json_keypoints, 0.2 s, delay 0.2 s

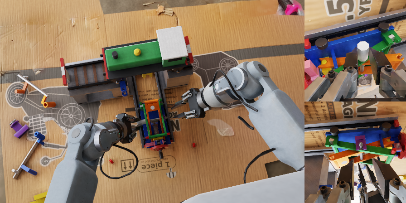R 358 -64 113, 4 61 -79, -100 6 0, 28. L 361 51 64, 24 -50 -83, 95 -4 30, 16. Camera 110 65 1206, 26 -6 -96, -22 -98 0
{"right": {"points": [353.2, -137.6, 207.8, 381.5, -65.2, 113.3, 333.7, -62.5, 113.2]}, "left": {"points": [331.5, 110.2, 164.3, 377.6, 50.0, 69.6, 343.8, 51.4, 58.9]}}

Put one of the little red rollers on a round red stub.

{"right": {"points": [352.9, -137.5, 207.9, 381.6, -65.1, 113.4, 333.0, -62.4, 113.3]}, "left": {"points": [329.8, 111.9, 169.3, 382.7, 51.5, 76.7, 335.3, 53.6, 61.6]}}
